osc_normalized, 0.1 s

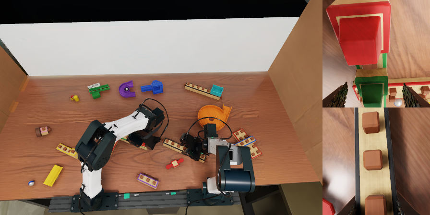R 223 -168 19, 25 57 -78, 89 -46 -5, 32. L 276 84 70, 13 36 -92, -89 45 5, 57. Camera -150 -30 964, 56 -2 -83, -4 -100 0

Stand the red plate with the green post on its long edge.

[0.000, 0.000, 0.000, 0.000, 0.000, 0.000, 1.00, -0.020, -0.040, -0.007, 0.038, -0.017, -0.004, -0.12]
